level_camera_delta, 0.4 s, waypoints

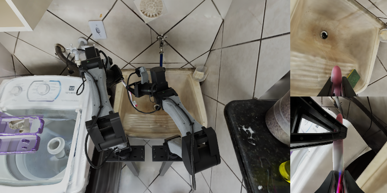R -96 615 452, -86 35 36, 50 56 65, 12. L -137 598 492, 39 79 48, 80 -55 25, 10. Camera 511, -2 84 54, 100 3 0

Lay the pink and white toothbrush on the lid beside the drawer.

R500500500500500500528 L499500501500501501490
